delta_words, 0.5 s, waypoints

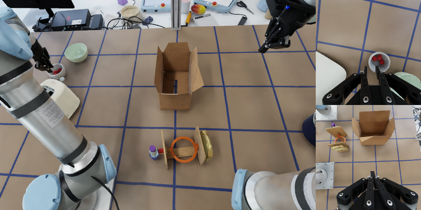R 326 464 467, -26 97 2, 8 0 100, 0. L -634 677 637, -4 100 1, -13 -1 99, 30. Camera 775, -7 87 49, 100 8 0

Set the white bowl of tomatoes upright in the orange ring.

R right 0 close 1 L left 7 down 4 near 7 cw 1 tipright 2 close 1
